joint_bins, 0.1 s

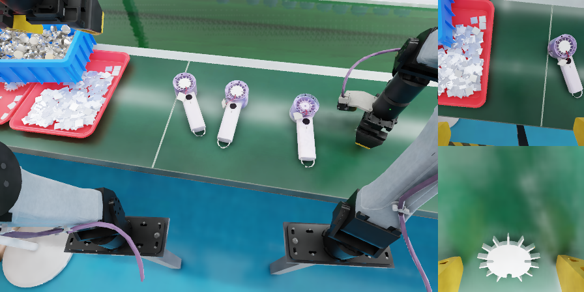R joints -24 105 62 -47 0 -84, 280 -360 13, -1 0 -100, 87 -50 -1, 70. L joints 13 78 98 -83 5 11, 278 277 305, 45 1 -89, 0 -100 -1, 90. Camera -90 -3 549, 51 4 -86, 4 -100 -2

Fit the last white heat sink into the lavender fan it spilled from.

128 128 128 128 128 128 175 128 128 128 128 128 128 246
